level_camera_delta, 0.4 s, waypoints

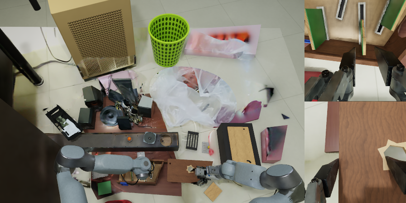R 222 1409 240, -57 82 2, 5 0 100, 69. L -71 1409 247, 0 100 0, 99 0 13, 26. Camera 1528, -1 88 48, 100 2 0

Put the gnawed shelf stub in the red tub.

R500500500500500500482 L501536500499500500499
